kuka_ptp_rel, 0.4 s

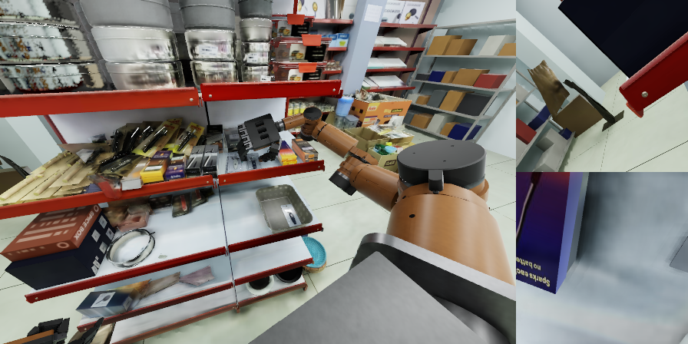R joints 158 -50 61 47 -63 66 -105, 719 -347 25, 39 -19 -90, -68 -72 -14, 51, tips -95 -72 151, -109 -130 150, -79 -143 151, -37 -90 42, -19 -109 35. L joints -74 -79 -148 83 -71 -107 9, 576 519 -345, 87 33 -38, 31 -94 -10, 151, tips -95 46 167, -183 208 114, -159 232 111, -37 91 42, -19 109 34. Torso joints 521. Base. Head -29 34. Camera 82 -26 426, 73 -39 -56, -48 -88 0

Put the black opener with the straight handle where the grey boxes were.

R: GRIP(67.2)
R: SET_thumb({thumb_x 0.1, thumb_y 2.1, thumb_z 1.8})
R: SET_index({index_x -6.8, index_y -9.7, index_z 4.4})
R: SET_middle({middle_x -12.7, middle_y -16.8, middle_z 1.3})
